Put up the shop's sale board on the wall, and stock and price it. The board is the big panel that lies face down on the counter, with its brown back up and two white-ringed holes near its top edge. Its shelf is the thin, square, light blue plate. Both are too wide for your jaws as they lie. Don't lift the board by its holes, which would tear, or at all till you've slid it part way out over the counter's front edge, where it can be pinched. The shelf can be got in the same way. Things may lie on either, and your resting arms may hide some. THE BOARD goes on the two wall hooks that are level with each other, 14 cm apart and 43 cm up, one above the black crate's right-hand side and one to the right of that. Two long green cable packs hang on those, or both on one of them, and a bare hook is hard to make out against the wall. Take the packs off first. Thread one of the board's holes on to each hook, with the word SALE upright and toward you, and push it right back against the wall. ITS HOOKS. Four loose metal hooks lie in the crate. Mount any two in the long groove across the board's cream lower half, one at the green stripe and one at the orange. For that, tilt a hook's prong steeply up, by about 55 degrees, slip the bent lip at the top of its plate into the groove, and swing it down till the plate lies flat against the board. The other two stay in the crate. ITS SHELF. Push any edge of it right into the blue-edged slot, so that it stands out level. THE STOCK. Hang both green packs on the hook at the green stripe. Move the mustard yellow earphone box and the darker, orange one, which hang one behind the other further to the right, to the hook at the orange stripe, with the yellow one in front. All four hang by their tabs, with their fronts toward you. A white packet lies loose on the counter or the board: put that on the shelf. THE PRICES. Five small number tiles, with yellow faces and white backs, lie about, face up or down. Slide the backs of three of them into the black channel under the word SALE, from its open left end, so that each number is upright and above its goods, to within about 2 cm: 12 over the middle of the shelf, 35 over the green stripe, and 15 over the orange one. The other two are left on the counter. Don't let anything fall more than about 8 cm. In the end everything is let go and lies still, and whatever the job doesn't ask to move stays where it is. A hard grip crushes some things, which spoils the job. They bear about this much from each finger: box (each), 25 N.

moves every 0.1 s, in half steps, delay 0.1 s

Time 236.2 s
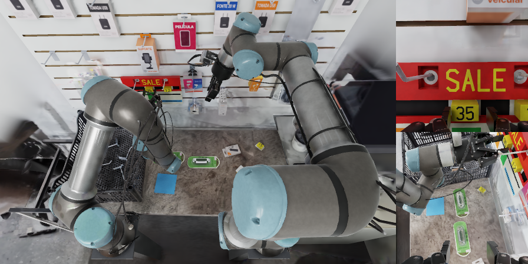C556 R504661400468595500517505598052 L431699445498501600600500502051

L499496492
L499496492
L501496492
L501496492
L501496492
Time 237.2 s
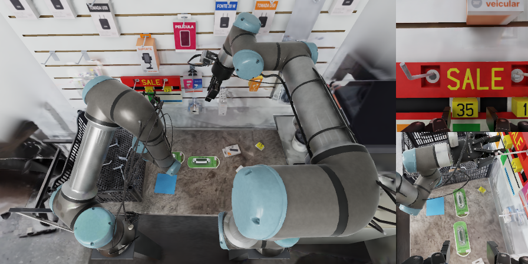C556 R504661400468595500517505598052 L431699442498501600600500502051

L499496494
L499496496
L500496498
L500496500
hold
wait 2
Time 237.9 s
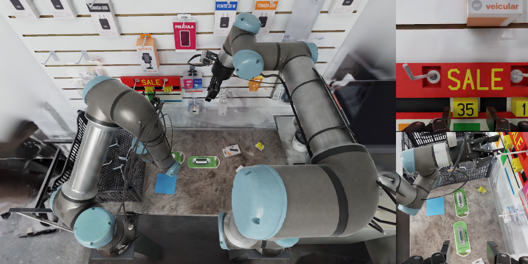C556 R504661400468595500517505598052 L431699442498501600600500502051

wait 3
L510502498498502498500
L534506495492506499500
L571514486484514499500
L613526474473524498500
L653538455461532498500
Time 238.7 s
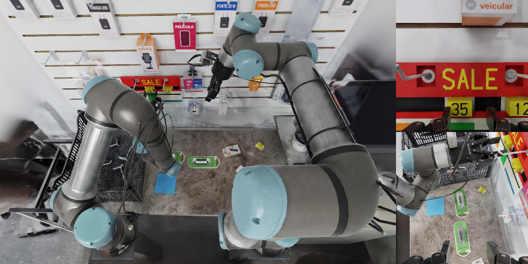C556 R504661400468595500517505598052 L435699441501504600600499499051

L681552430451538498500
L699568403443540501500
L700580374438542504500
L690592350434540507500
L669598329433538511500
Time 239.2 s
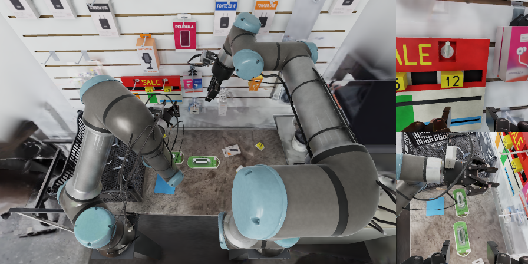C556 R504661400468595500517505598052 L464708429522531593598496479051

L641602319435532513500
L610598318440528516500
L580590331448522517500
L553576354458518515500
L531558390470512513500
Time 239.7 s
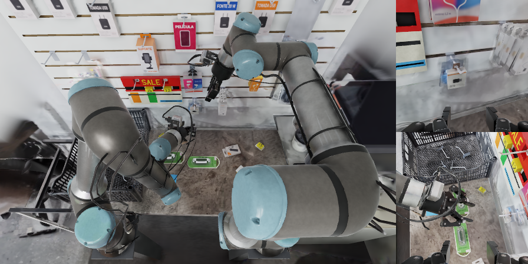C556 R504661400468595500517505598052 L482721405531557576594494466051

L516538426479508509500
L507522456489504506500
L502512477494502503500
L500506490
L501504494
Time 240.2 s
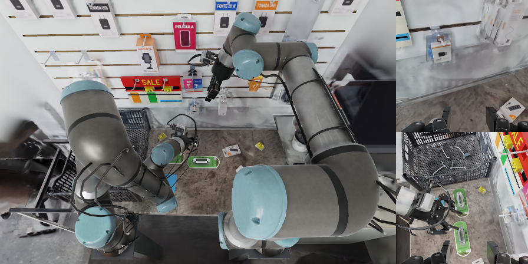C556 R504661400468595500517505598052 L485727394531566568593494463051

L499502496
hold
hold
hold
L505502503
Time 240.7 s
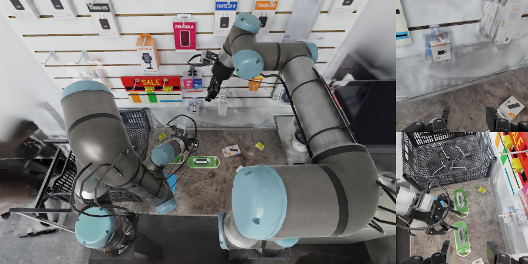C556 R504661400468595500517505598052 L485727394531567568593494463051

L520508509498502502500
L541516516495504505500
L569530523493506507500
L598544533490508512500
L624556543488510514500
L650566549484512517500
L671576555483516519500
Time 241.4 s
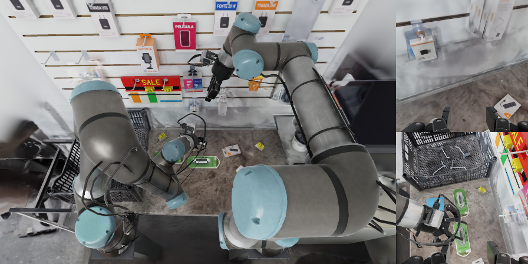C556 R504661400468595500517505598052 L497732397531571564592496460051

L686584559479518522500
L698592561478520524500
L705596562476520524500
L709600561474520525500
L708600559472520525500
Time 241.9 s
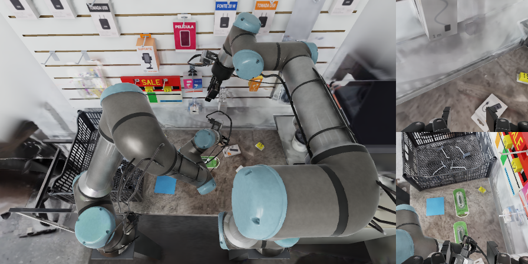C556 R504661400468595500517505598052 L528745407527581552587502451051

L706602556472522525500
L699600551470522525500
L688598545470522525500
L674592539470520525500
L659588531470520525500
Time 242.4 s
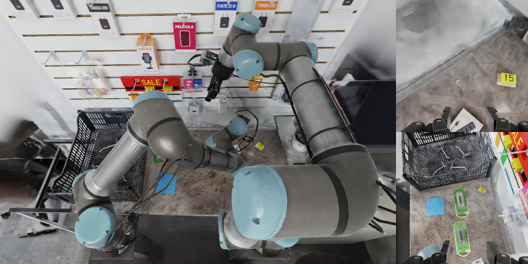C556 R504661400468595500517505598052 L556759414522590538581505442051

L644582523469518523500
L626576516469518521500
L611568510471516519500
L594562505471516519500
L577554502474514516500
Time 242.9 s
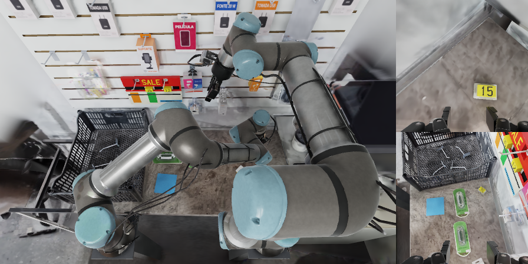C556 R504661400468595500517505598052 L577771417513597521574504433051

L562548498476512514500
L550540494478510512500
L538534494482508511500
L527526494485506508500
L517520495489504506500
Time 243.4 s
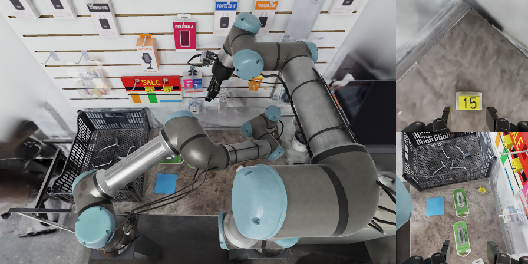C556 R504661400468595500517505598052 L587777416507599509570501429051

L510514498492504503500
L504508499
L500506502
L498504502
L498504502
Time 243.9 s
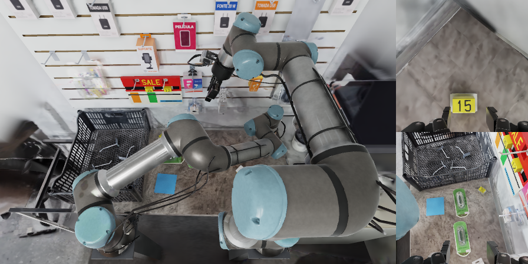C556 R504661400468595500517505598052 L589779415505600505568500427051

L498504502
L498502502
hold
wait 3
L500512500502498500506
L498524502502498500506
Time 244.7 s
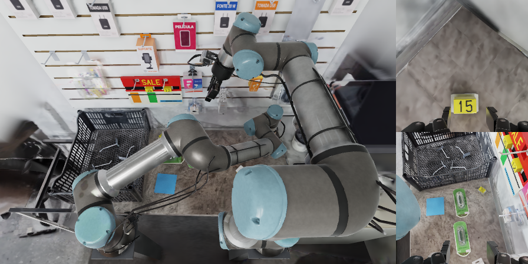C556 R504661400468595500517505598052 L589779416505600504568500427051

L498528502502498500506
L498536502500500502505
L498540502
L498538502
L498538502
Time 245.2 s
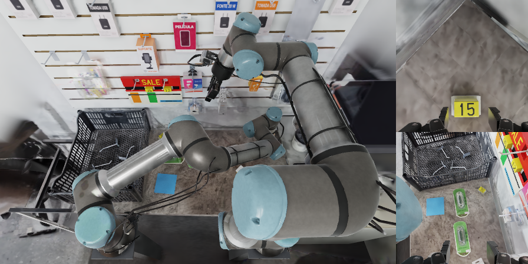C556 R504661400468595500517505598052 L589783416505600505569500427057

L497540505
L499536504500498500500
L499528504500498500460
L500518502500498500460
L500510502500498500460
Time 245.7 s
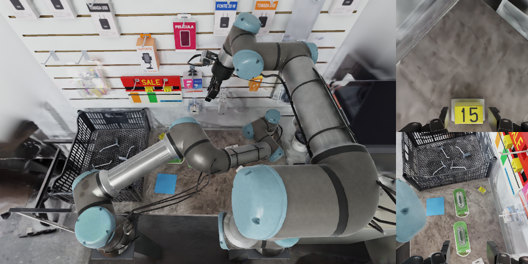C556 R504661400468595500517505598052 L588789417505600505569500428056

L500504500
L500502500500500498460
L498496500500500500463
L498496498500500500463
L498496498500500500463
